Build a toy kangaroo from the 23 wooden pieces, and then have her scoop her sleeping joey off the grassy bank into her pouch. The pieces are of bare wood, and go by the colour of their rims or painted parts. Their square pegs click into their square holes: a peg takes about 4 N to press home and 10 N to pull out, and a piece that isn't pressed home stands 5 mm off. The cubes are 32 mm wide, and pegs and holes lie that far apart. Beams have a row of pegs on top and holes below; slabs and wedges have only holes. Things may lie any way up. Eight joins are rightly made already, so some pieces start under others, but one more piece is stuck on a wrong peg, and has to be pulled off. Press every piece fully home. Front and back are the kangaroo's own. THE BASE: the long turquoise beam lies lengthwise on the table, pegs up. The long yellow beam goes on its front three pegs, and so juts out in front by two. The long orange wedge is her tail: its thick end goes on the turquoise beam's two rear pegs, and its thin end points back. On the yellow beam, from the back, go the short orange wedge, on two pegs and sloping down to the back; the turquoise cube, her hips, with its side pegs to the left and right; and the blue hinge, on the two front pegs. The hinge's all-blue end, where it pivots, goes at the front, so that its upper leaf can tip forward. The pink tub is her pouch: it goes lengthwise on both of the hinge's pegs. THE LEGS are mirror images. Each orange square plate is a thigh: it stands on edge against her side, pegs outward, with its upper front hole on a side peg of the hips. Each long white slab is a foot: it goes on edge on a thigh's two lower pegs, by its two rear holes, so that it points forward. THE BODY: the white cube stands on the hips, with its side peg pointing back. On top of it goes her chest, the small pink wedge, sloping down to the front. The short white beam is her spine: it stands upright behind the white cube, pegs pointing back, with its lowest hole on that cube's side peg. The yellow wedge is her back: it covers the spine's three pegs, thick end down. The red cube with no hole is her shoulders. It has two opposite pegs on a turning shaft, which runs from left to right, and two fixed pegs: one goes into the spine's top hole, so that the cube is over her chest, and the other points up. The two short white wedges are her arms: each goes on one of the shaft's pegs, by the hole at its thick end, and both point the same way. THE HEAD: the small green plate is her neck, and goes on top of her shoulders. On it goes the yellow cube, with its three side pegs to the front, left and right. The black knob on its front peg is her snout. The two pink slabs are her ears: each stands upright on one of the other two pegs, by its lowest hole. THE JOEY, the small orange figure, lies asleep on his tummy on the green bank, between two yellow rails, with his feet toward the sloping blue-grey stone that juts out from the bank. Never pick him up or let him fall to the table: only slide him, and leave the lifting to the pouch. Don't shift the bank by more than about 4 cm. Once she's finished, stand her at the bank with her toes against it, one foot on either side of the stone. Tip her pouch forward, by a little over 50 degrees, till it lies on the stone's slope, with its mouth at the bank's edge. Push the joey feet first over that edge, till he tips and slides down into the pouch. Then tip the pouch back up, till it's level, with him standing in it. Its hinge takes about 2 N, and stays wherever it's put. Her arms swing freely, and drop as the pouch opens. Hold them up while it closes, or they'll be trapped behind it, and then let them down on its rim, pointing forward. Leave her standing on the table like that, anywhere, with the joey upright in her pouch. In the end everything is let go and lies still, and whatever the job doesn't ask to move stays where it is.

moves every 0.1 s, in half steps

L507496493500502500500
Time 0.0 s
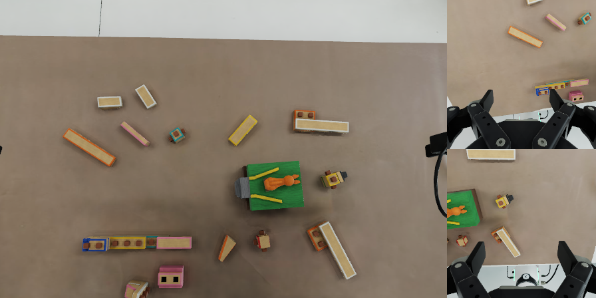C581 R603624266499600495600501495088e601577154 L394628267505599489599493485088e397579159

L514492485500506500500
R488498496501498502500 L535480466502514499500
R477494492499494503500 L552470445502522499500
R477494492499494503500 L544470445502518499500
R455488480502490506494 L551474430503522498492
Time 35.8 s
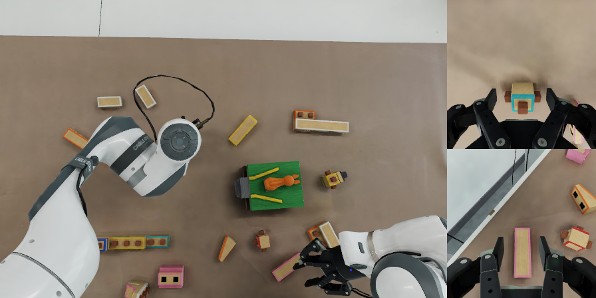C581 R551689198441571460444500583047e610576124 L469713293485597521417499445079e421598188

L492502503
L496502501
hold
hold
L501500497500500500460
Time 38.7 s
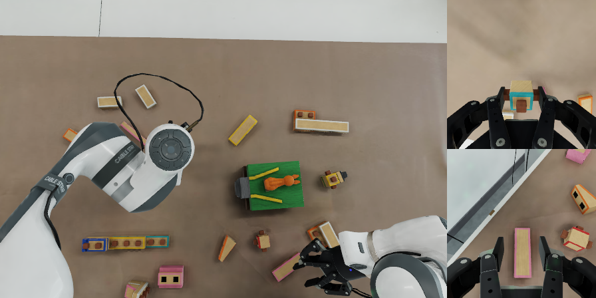C581 R551689198441571460444500583047e610576124 L462697283480596518426497433054e416589177

L443434376499462491490
L451452388499464491490
L456466392498464490490
L458474393498462490490
L459478395499462491490
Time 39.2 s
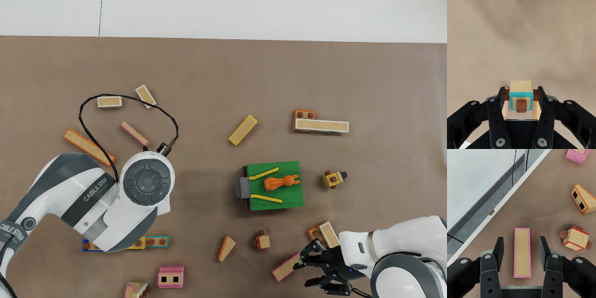C581 R551689198441571461444500583047e610576124 L453690266477596513442497418054e410581162

L459478395500462493490
L460476394502462492490
L461476395502462492490
L460478394502462492490
L459480392502462492490
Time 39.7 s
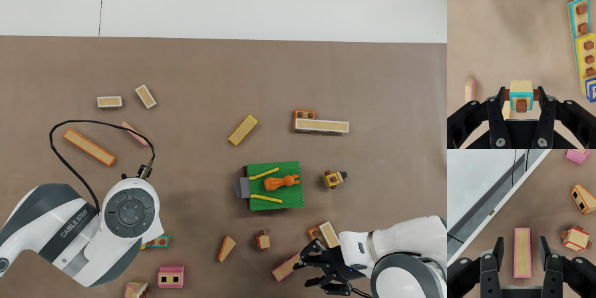C581 R551689198441571460444500583047e610576124 L444688249474596507462496407054e405578149

L461482395502462492490
L461488395504464492490
L461494395504466492490
L463500397504468492490
L463510397504470492490
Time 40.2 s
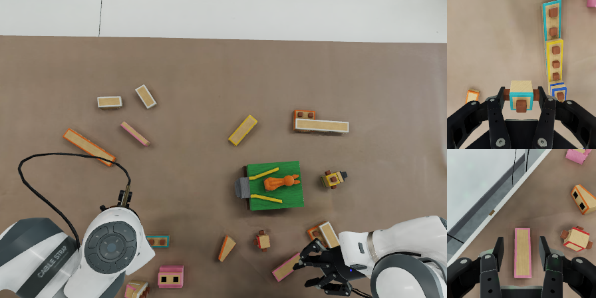C581 R551689198441571460444500583047e610576124 L436688233472596502482497402054e399577136

L462518400504472492490
L465522407504474492490
L472526422504478492490
L481528438504482492490
L490528451506486491490
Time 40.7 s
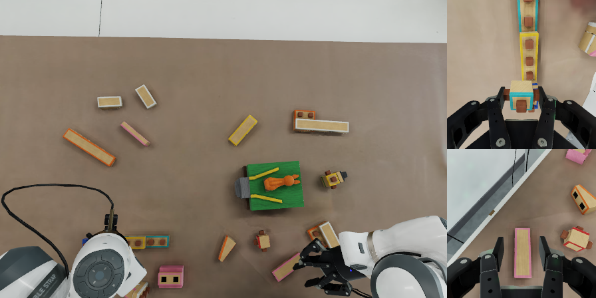C581 R551689198441571460444500583047e610576124 L428694219470595497495496400054e395577127

L500520468508490490490
L504518481508492490490
L508516490508494490490
L508516494506496488490
L508516497508496490490
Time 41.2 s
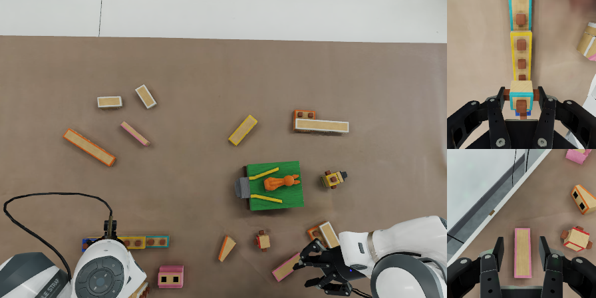C581 R551689198441571460444500583047e610576124 L427698216470595497498496400054e395577126

L508510497506496491490
L506510498506496491490
L506512501506496491490
L507510503506498491490
L505510504506498491490
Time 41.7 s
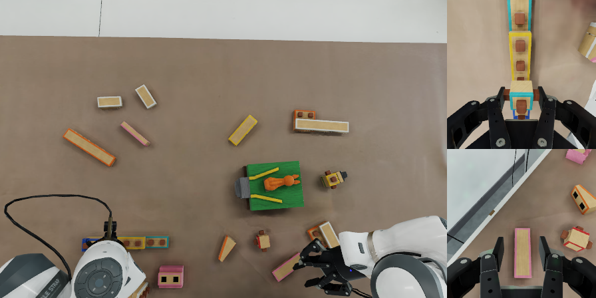C581 R551689198441571460444500583047e610576124 L427700215471596498498497400054e395577126

L505508504504498492490
L505506504504498492490
L506504505504498492490
L506502505504498492490
L508502504504498492490
L508502504504498492490
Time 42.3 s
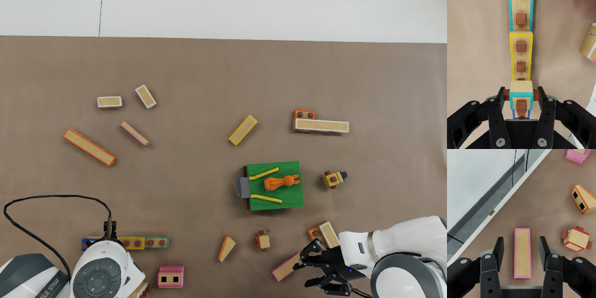C581 R551689198441571460444500583047e610576124 L427701215471596498498498400054e395577126

L507502503503498493490
L507500500501498494490
L506498498
L503496498
L501496497
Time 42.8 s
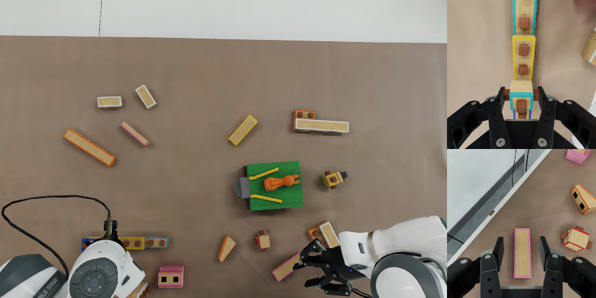C581 R551689198441571460444500583047e610576124 L427702215474596498500498400054e395577126

L499496498
L499496498
L499496498
L499496498
hold
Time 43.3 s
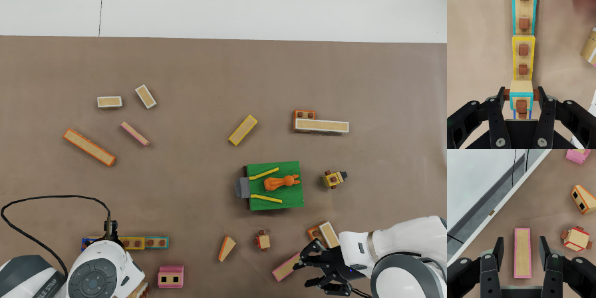C581 R551689198441571460444500583047e610576124 L428701216474597499499499400054e395578125

hold
hold
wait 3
L497502499502502499490
L494502499501506497490
L494504499
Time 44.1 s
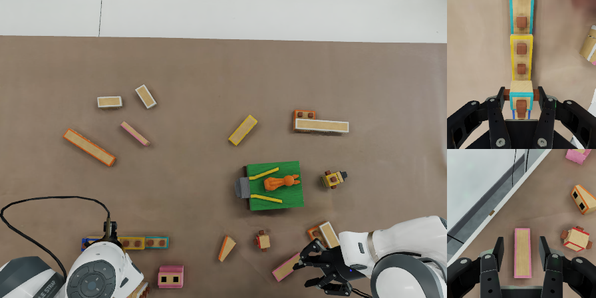C581 R551689198441571460444500583047e610576124 L427702215474597499498498400054e395578124

L496506501
L497504502
L499504503
L501502504
L502502506
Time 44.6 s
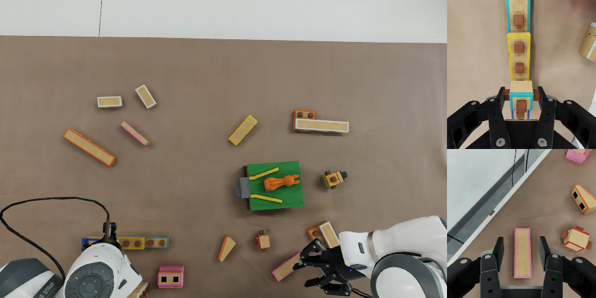C581 R551689198441571460444500583047e610576124 L427702215474597499497498400054e395578124

L502502506
L501502504
hold
hold
hold
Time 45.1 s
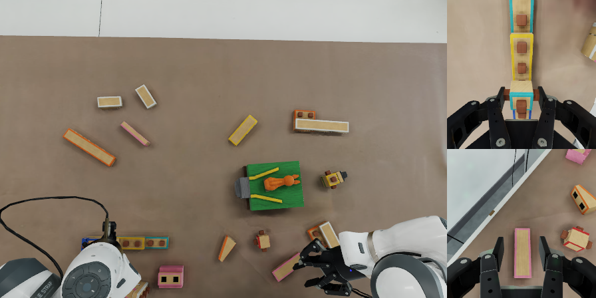C581 R551689198441571460444500583047e610576124 L427702215476597500497499400054e395578124

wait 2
L502502499
L502504499
L502506499
L502508499
L502508499
L502512499
L502514499
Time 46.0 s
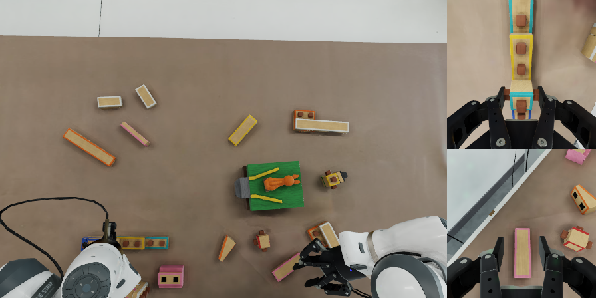C581 R551689198441571460444500583047e610576124 L427703215476597500496499400054e395578124

L503512501
L503510501
L501508502
L501508502
L501506502
L501506502
L502506503
L502506503
L502506503
L502506503
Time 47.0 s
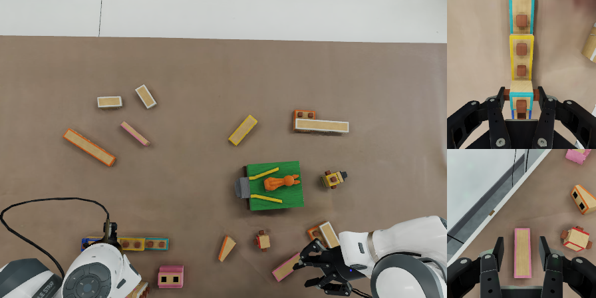C581 R551689198441571461444500583047e610576124 L427704215476597500496499400054e395578124

L502502503
L502502503
L502502503
L502502503
L502500503
hold
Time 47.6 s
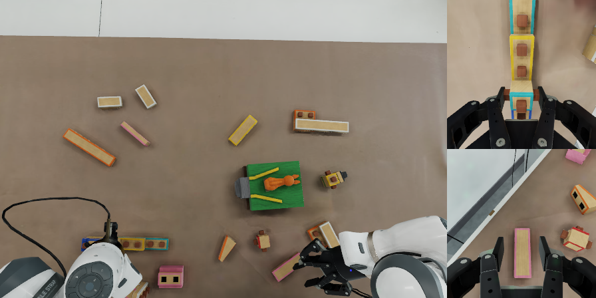C581 R551689198441571461444500583047e610576124 L427705215476597500497499400054e395578125

hold
hold
hold
L499506498
L497512495
L495522493498500501490
